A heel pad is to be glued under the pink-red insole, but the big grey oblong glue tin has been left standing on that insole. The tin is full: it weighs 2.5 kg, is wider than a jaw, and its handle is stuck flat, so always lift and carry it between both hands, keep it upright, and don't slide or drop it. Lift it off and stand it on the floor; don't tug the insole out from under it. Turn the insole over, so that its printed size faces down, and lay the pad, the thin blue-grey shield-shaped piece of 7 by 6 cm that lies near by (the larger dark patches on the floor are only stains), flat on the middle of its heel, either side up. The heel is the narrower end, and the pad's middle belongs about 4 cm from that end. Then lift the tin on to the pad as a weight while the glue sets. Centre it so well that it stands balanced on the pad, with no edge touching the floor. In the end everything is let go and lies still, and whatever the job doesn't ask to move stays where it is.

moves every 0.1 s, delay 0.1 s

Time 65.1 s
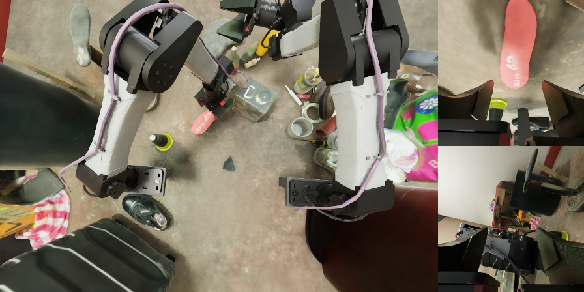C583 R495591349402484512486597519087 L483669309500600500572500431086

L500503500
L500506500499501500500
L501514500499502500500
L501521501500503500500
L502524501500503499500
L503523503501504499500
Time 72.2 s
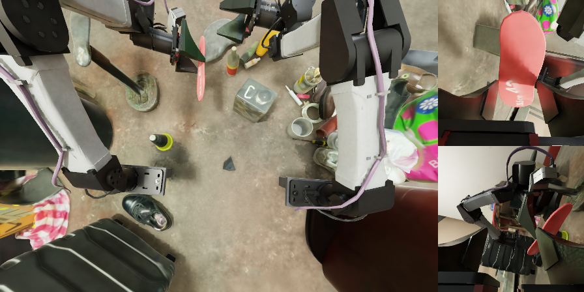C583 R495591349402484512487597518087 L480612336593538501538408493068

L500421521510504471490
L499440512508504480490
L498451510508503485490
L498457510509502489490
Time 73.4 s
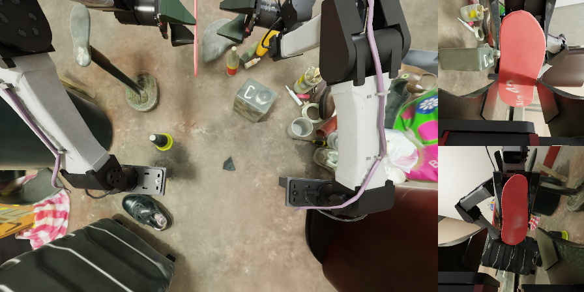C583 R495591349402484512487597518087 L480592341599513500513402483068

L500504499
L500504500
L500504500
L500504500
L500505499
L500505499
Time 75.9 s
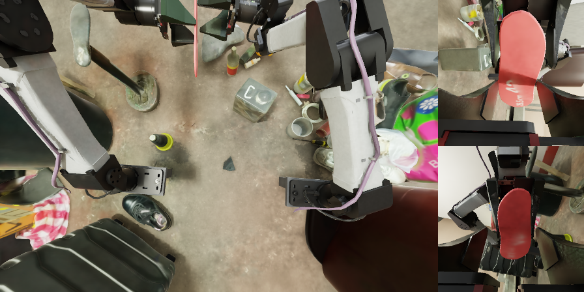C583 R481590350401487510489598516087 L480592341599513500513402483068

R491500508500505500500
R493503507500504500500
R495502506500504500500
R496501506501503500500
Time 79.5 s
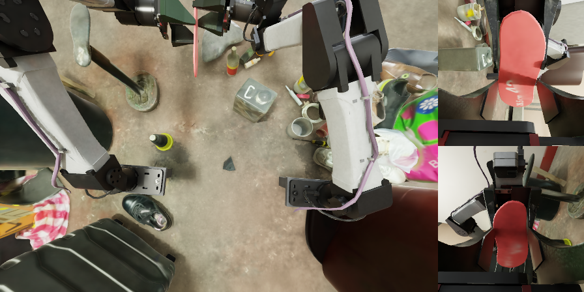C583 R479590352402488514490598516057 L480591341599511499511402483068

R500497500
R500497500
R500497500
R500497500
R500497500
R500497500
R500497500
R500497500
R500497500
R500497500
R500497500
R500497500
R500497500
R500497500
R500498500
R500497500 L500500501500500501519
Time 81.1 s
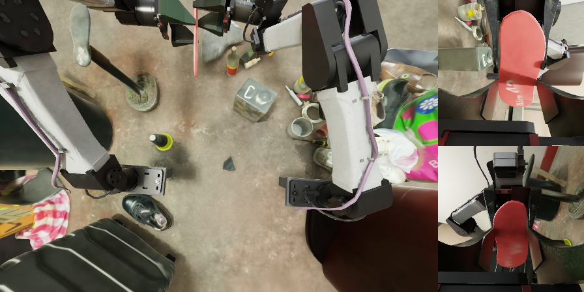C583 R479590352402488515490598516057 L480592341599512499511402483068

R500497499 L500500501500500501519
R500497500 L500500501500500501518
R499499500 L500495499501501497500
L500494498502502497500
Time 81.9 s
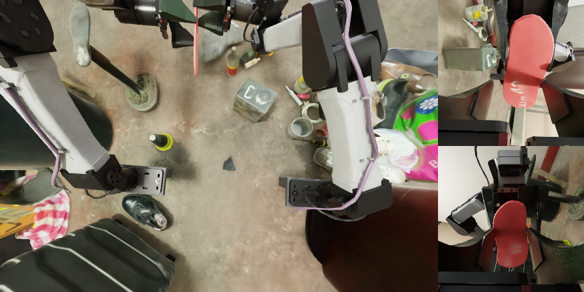C583 R479590352402487514489598518057 L480593342599516501516403483087

L501496497500501497500
L501496497499501497500
L500497496499501497500
L500497496498501497500
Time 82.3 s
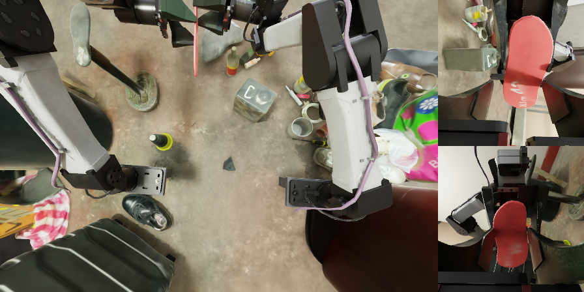C583 R479590352402487514489598518057 L480593342599516501516403482087

L500497496498501497500
L500498497
L500498499
hold
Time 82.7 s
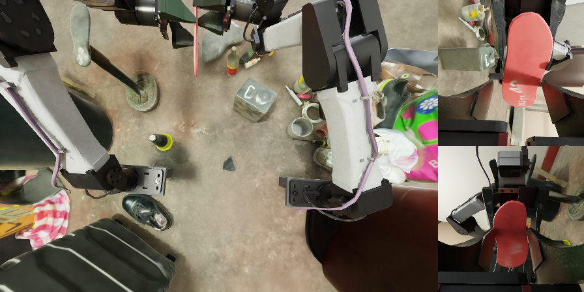C583 R479590352402487514489598518057 L480592341599513500513402483087

hold
hold
L497500500
L495500499
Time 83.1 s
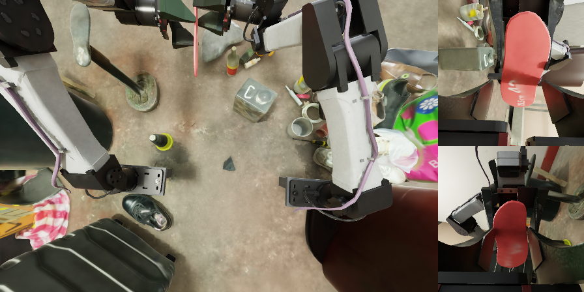C583 R479590352402487514490598517057 L480592341599513500513402483087

L488500498
L482499497
R498504499499500498490 L477497495501500501500
R496508498499500497490 L475495489500500502500
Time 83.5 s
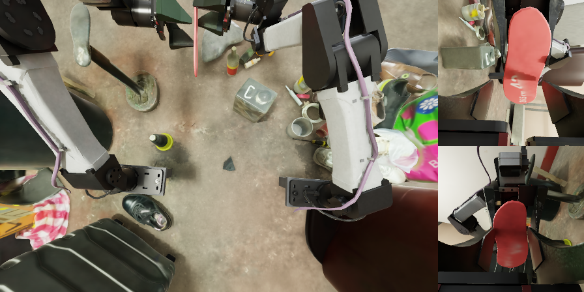C583 R479590353402488514490598516057 L476593342599513501513402482087

R491523494496501492490 L476498474498500505500
R487536490494502487490 L477503462496500508500
R486555484490504480490 L479513444491498515500
R486566482488507474490 L479515430489497521500
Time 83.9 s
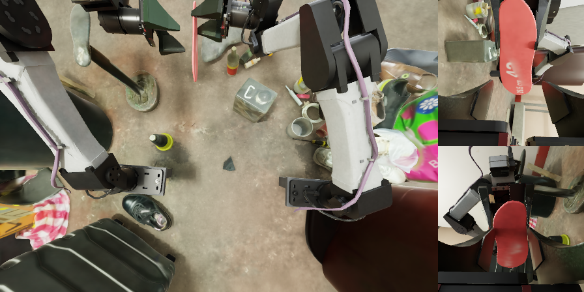C583 R475600349401499514500600509057 L468598332599516503516402490087

R490572478491508468490 L483515425489495527500
R494576476494508463490 L487519432490493531500
R498576472499504459490 L495533435487490535500
R501575468503501457490 L501543439485488537500
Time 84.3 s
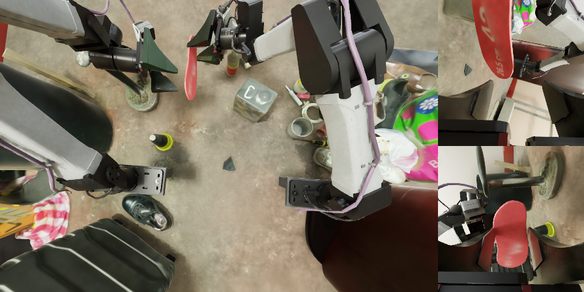C583 R471620342407531519531595498057 L465602304592538503538408510087

R504571465508495457490 L507550443485485539500
R507567463511491457490 L511552447486483540500
R509560465514487458490 L511552454489480540500
R509551470517483460490 L509552462492478540500
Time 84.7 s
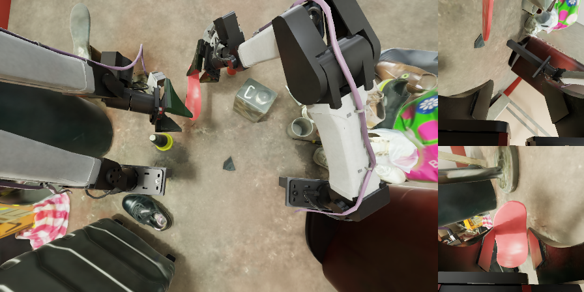C583 R469640329425565516566575507057 L471617275574567496565431533087

R509544475518480462490 L513550474496477538500
R511543478518478464490 L517548484499476536500
R519549475515477463490 L529548493504477533500
R528558470512476461490 L537551495506478532500
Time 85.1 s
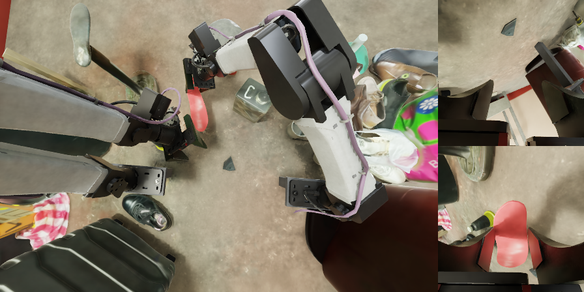C583 R466645323445581517581547536057 L477633256545589490582463543087

R542569464507476459490 L545555496510484529500
R553575460503477457490 L555555503514490525500
R559578463499481461490 L559557506515499520500
R560577468497484465490 L554559503514507519500
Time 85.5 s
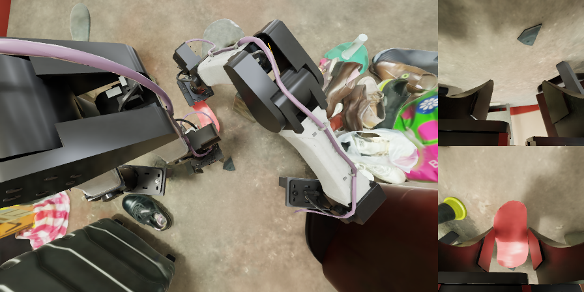C583 R472660314470594515581516557057 L494651247520598491590486542087

R551572477496489474490 L534552502511510519500
R543566482496493480490 L517544502509512519500
R532553486497496487490 L499527504508509516500
R525542488497497490490 L491516506507507513500
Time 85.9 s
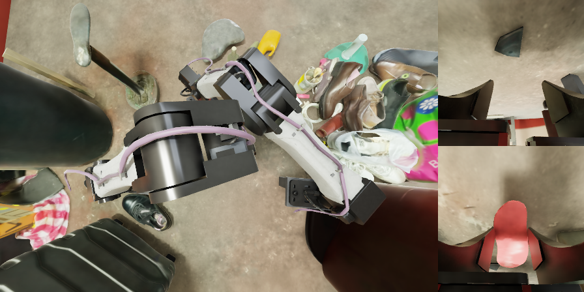C583 R480676310485598513578504563057 L509667245510599493594493532087

R520531490498498492490 L485507507507505511500
R517526492498498494490 L487504507507504509500
R518523490498498493490 L490503508507504507500
R519523489497498493490 L491503508507504506500
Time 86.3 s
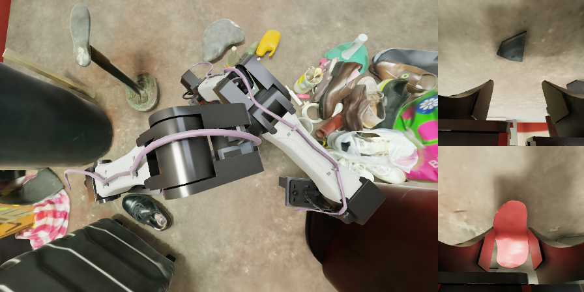C583 R480679311486598513578503563057 L508668245506600492595497532087

R519523489497498493490 L492503508507504506500
R519522488497498493490 L492503508507504506500
R520522487497498493490 L493503507506503505500
R521522487497498493490 L494502506505502504500
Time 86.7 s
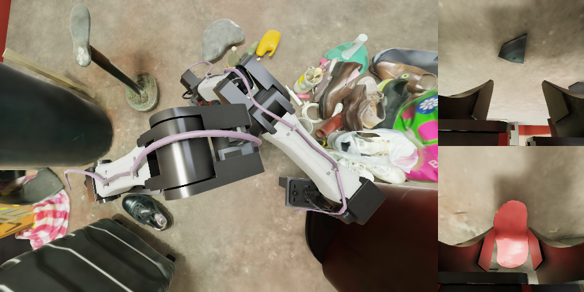C583 R480679311486598513577502563057 L507668246503600495596499529087

R519520487497499494490 L495501504504501503500
R514513490497499495490 L498501503
R508505495498500497490
R505501497
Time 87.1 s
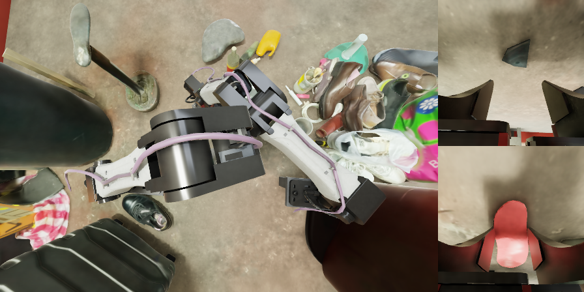C583 R484684309490599511576500564057 L505669247500600499596501528087

R504501497
R503501498
R503501498
R503501498
R503501498
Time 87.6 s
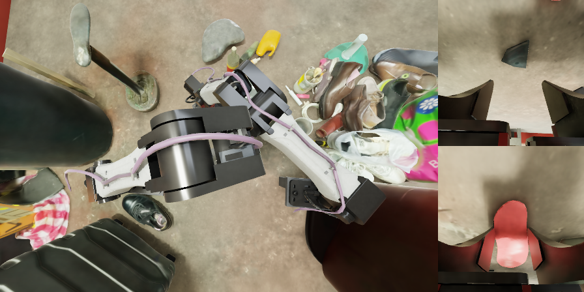C583 R484684308491599511576500564057 L505669247500600499596501528087

R502501499
hold
hold
hold
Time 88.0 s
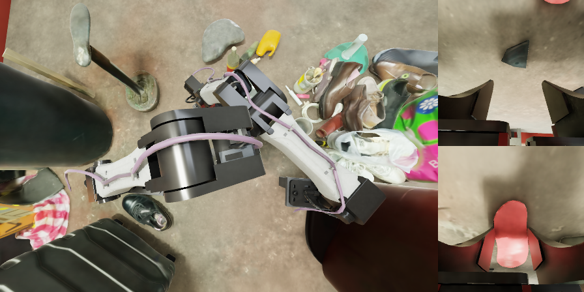C583 R485684308492599510576500564057 L505669247500600499596501528087

R500501500500500500531 L500503499
R500501500500500500531 L500506499
R500501500500500501527 L500514498499499499500
L501520498
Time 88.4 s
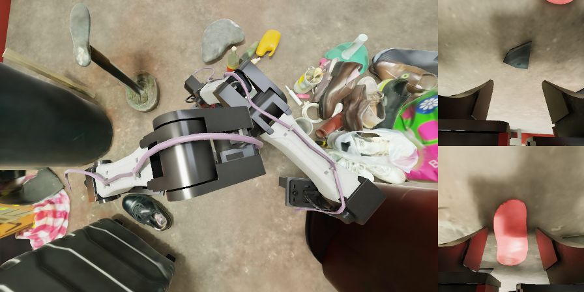C583 R485684308492599510576499564086 L504671247498600499596503528087

L504522498500498497500
R498501500 L506520498500498496500
R498501500 L510511499500498496500
R498501500 L512504500500498495500
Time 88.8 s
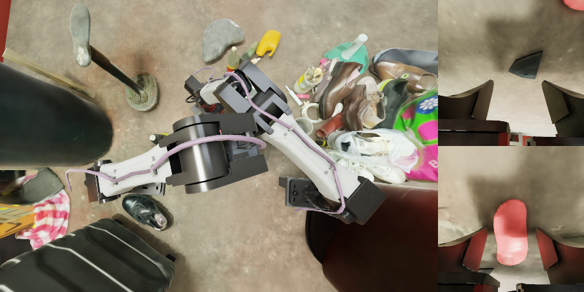C583 R485684308492599510576499564086 L501677246496600498596504528087

L512499501500498495500
L509499501500498496500
L508499500500498497500
L507499500500498497500
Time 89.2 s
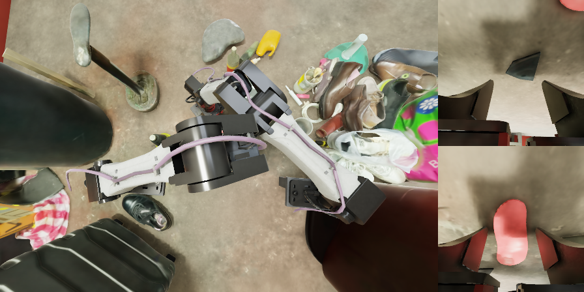C583 R485684308492599510576499564086 L503678246498600499596503529087

L506499500
L505499499
L503499499
hold
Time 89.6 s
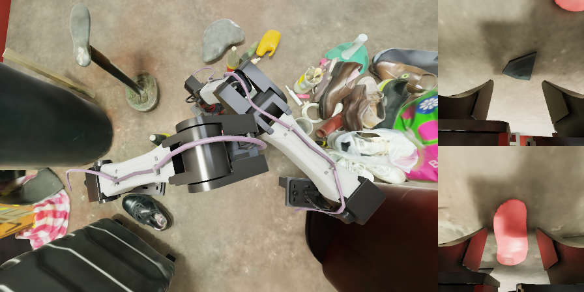C583 R485684308492599510576499564086 L504678246500600499595500530087

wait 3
R499498501
R498495504
R498488513500501500500
R496481522499502501500
R502473540498508502500
R511466554496514504500
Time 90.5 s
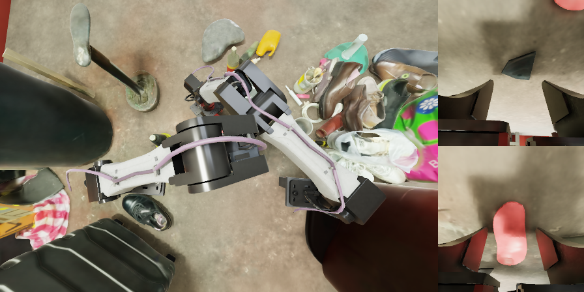C583 R484682312492599511578500563086 L504678246500600499595500530087

R524464560492520508500
R532465556488524512500
R530459543487522515500
R521451531488519518500
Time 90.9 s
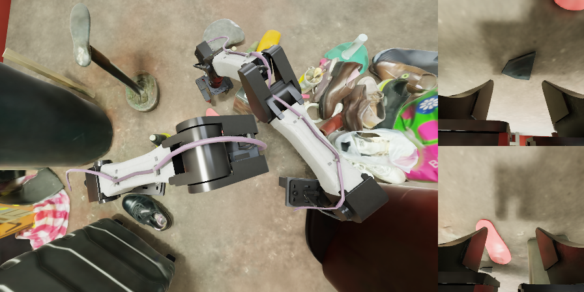C583 R494673335483598511590511543086 L504678246500600499595500530087

R518438519492513514500 L499501500
R514418519497509512500 L499502500
R522401524501508507500 L499506500
R532394533505509504500 L499510501500500501500
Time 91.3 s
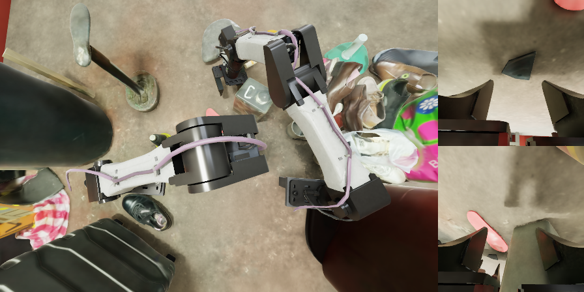C583 R505667335479598501593519530086 L504678246500600499595500530087

R551404528503512501500 L499514501
R567419516498513498500 L498517501
R575437499491515498500 L497516500
R576446489487516499500 L498514501
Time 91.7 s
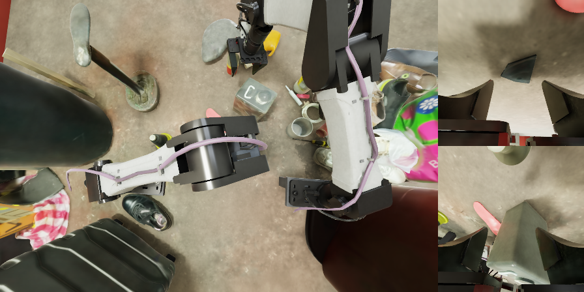C583 R524644343479598505597520515086 L504681246499600499595501530087

R570455478482519505500 L500510501
R562459473481522511500 L501508501
R544468469480524519500 L500507501
R528475468480526525500 L499507501
